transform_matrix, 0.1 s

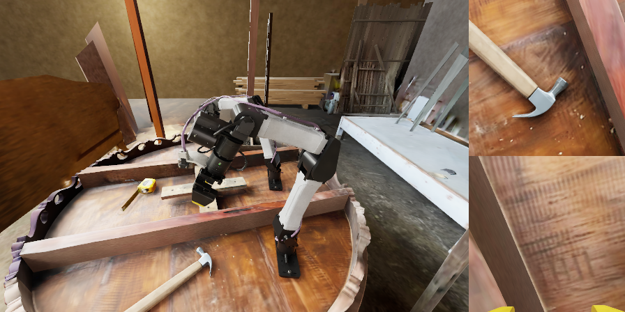R 380 -371 152, 17 -2 -98, -1 -100 2, 32. L 277 270 305, 48 1 -88, -1 -100 -1, 94. Camera 149 713 663, 7 -87 -48, -100 -8 0
right matrix: 0.984 -0.015 0.175 0.380 -0.012 -1.000 -0.017 -0.371 0.175 0.015 -0.984 0.152; gripper: 0.032
left matrix: 0.880 -0.010 0.475 0.277 -0.014 -1.000 0.005 0.270 0.475 -0.011 -0.880 0.305; gripper: 0.094

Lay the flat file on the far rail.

right matrix: 0.979 0.021 0.202 0.352 0.017 -1.000 0.022 -0.433 0.202 -0.018 -0.979 0.149; gripper: 0.033
